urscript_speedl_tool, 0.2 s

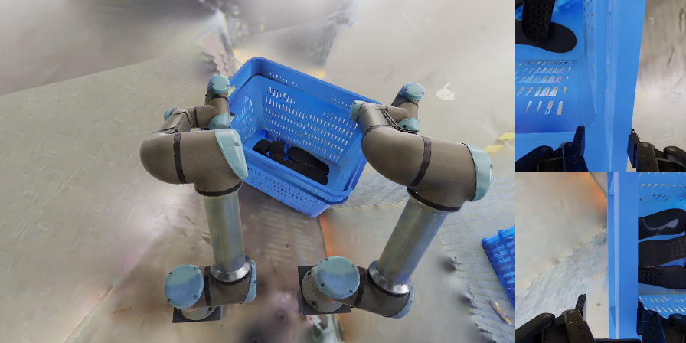R 514 1001 747, -5 100 2, -85 -6 53, 49. L -221 983 828, -27 95 16, -52 -1 -85, 45. Camera 1458, -1 85 52, 100 1 0

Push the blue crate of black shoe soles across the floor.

speedl(in_tool([0.012, -0.041, -0.004, 0.03, -0.01, 0.11]), a=5) # right
rq_move(116) # right
speedl(in_tool([0.004, -0.069, -0.003, 0.05, -0.01, 0.11]), a=5) # left
rq_move(124) # left
